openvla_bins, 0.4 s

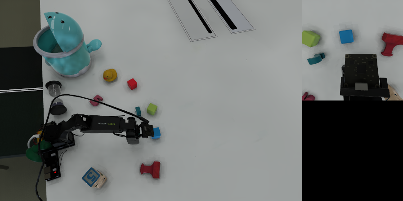R -47 99 493, -1 47 88, 6 88 -47, 23. Camera 523, 6 -47 -88

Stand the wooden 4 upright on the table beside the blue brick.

130 128 128 130 184 113 0
